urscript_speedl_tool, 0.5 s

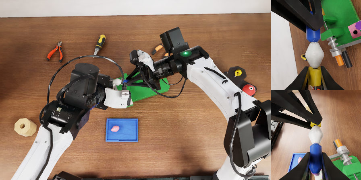R -20 674 291, -88 44 -17, -7 24 97, 15. L -85 663 281, 32 71 63, -11 69 -72, 16. Camera 883, 0 93 36, 100 1 0

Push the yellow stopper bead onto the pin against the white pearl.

speedl(in_tool([-0.001, 0.000, 0.000, 0.00, 0.00, 0.00]), a=5) # right
rq_move(255) # right
speedl(in_tool([0.001, 0.000, -0.001, 0.00, 0.00, 0.00]), a=5) # left
rq_move(224) # left
